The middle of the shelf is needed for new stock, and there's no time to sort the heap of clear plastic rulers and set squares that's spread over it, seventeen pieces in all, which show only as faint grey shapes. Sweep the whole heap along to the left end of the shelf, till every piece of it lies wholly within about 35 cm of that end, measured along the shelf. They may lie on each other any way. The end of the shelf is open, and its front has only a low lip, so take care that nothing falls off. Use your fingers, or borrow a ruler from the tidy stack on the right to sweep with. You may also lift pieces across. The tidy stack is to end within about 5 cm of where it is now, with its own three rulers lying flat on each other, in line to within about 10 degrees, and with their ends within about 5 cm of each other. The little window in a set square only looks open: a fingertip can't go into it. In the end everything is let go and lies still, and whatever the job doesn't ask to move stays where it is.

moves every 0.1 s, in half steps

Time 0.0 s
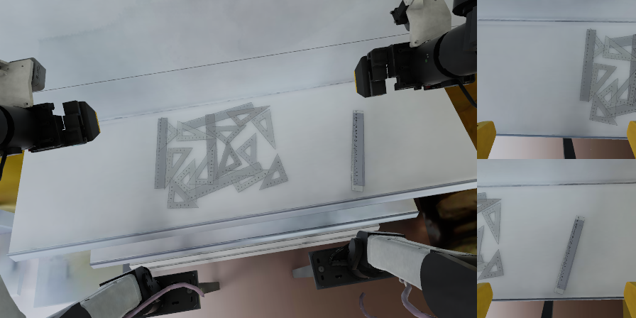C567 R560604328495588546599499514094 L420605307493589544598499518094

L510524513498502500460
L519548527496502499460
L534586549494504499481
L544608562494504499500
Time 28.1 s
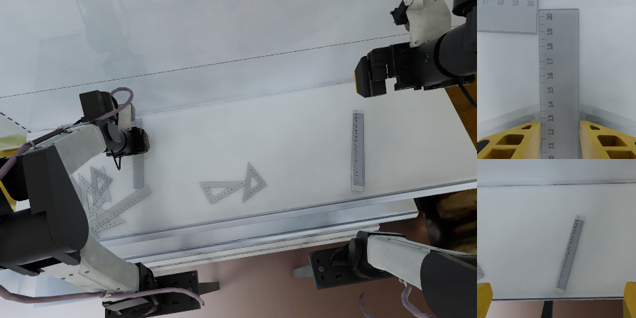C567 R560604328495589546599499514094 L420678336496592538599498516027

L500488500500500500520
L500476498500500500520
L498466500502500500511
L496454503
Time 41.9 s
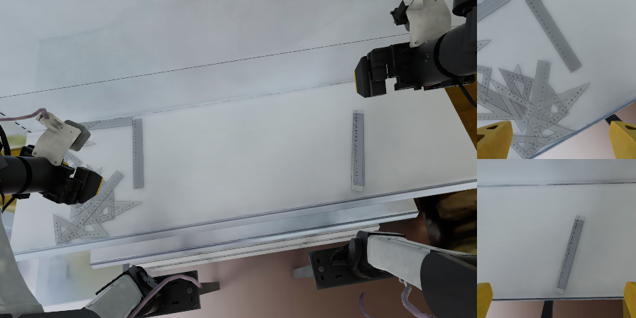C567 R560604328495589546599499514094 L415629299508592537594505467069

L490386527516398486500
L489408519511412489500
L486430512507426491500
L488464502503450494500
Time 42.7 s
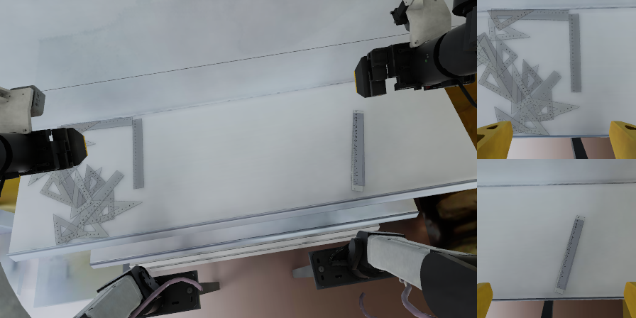C567 R560604328495589546599499514094 L414614303494590544599499514069

L496496499
L496496499
L496496499
L496496499
L496496499
L496496499
L496496499
L496496501
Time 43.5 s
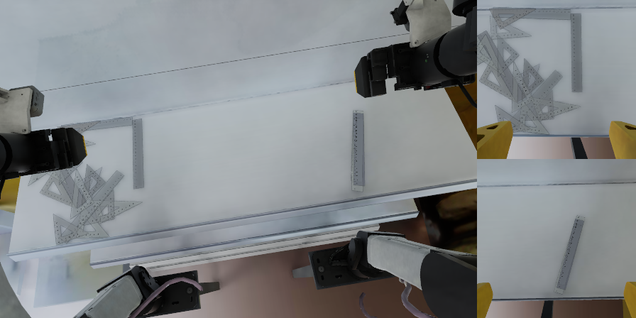C567 R560604328495589546599499514094 L414614302493590544599500516069

L498496502
hold
hold
hold
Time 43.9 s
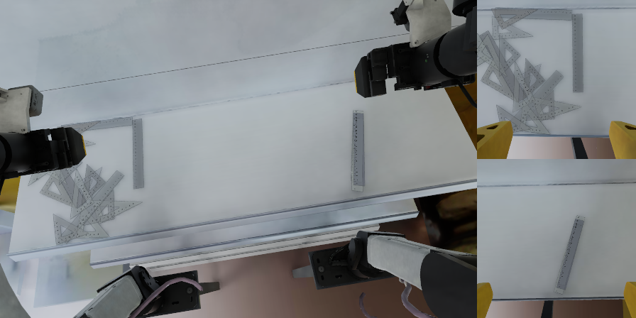C567 R560604328495589546599499514094 L413613302493590544599500516069

hold
hold
hold
hold
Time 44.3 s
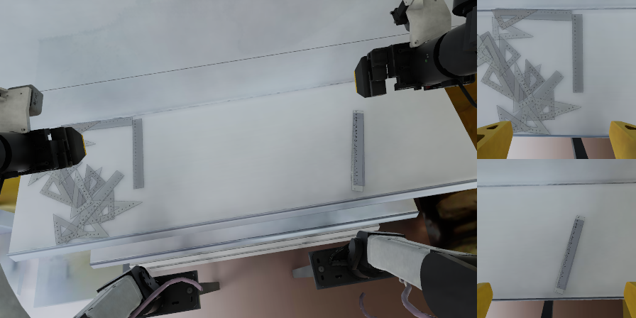C567 R560604328495589546599499514094 L413613302492590544599500516069

hold
hold
hold
hold
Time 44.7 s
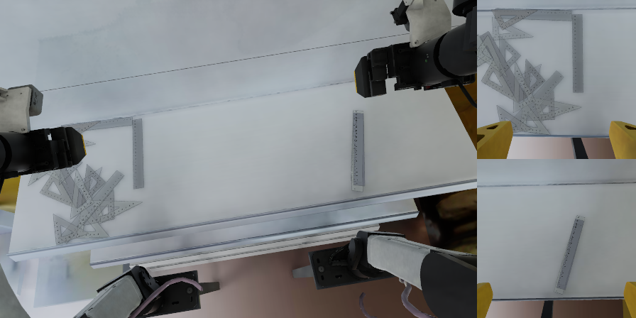C567 R560604328495589546599499514094 L413613302492590544599501516069

hold
hold
hold
hold
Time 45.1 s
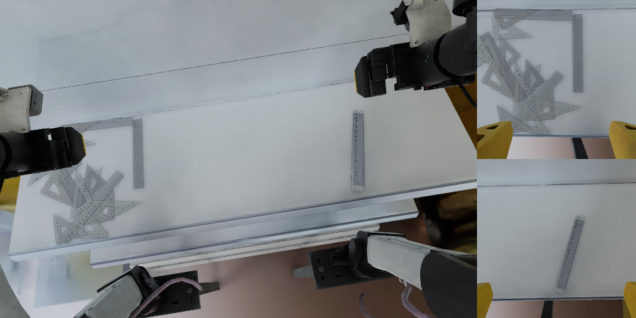C567 R560604328495589546599499514094 L413613302492590544599501516069

done
